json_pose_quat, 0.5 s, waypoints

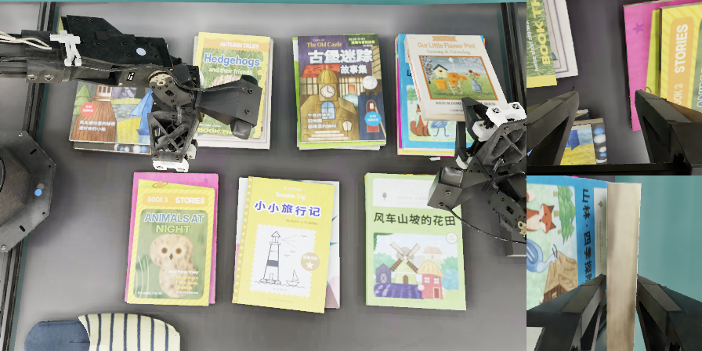R 124 -299 101, 89 27 -36, 37 0 93, 17. L 70 135 97, -12 -2 -99, -99 9 12, 39. Camera -169 0 809, 25 2 -97, 2 -100 -2
{"right": {"position": [0.124, -0.299, 0.101], "rotation": [0.313, 0.529, 0.633, 0.472], "gripper": 0.017}, "left": {"position": [0.070, 0.135, 0.097], "rotation": [0.050, 0.675, -0.735, -0.034], "gripper": 0.039}}

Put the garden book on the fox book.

{"right": {"position": [0.128, -0.302, 0.085], "rotation": [0.301, 0.533, 0.655, 0.443], "gripper": 0.016}, "left": {"position": [0.069, 0.116, 0.097], "rotation": [0.047, 0.677, -0.734, -0.041], "gripper": 0.038}}
